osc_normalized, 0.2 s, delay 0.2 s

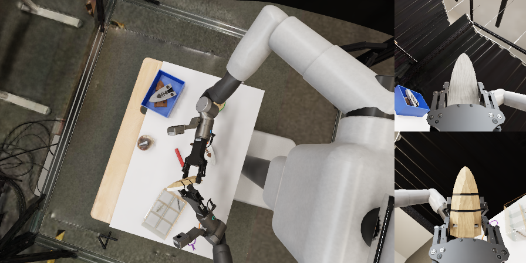R 320 58 258, -1 99 17, 69 13 -71, 58. L 337 86 280, 61 -64 46, -69 -14 71, 53. Camera 325 -62 927, 2 -6 -100, -97 -25 -1

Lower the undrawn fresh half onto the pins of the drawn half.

[0.000, 0.000, 0.000, 0.000, 0.000, 0.000, 0.52, 0.000, 0.000, 0.000, 0.000, 0.000, 0.000, -0.94]
